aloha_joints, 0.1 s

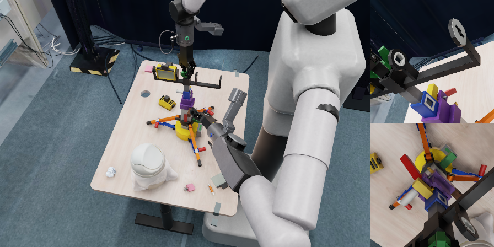R joints 128 22 -130 -101 -19 -62 32, 360 -76 375, -1 1 -100, -66 75 2, 22. L joints -47 75 99 -132 -11 3 9, 291 35 298, 48 -78 -41, -80 -20 -56, 40. Camera 214 696 1121, 11 -59 -80, -98 -19 0
[-0.814, 1.313, 1.723, -2.311, -0.184, 0.056, 0.155, 0.56, 2.239, 0.392, -2.267, -1.763, -0.337, -1.076, 0.556, 0.32]

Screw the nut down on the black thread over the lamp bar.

[-0.814, 1.313, 1.723, -2.311, -0.184, 0.056, 0.155, 0.57, 2.320, 0.330, -2.371, -1.768, -0.123, -0.958, 0.625, 0.15]
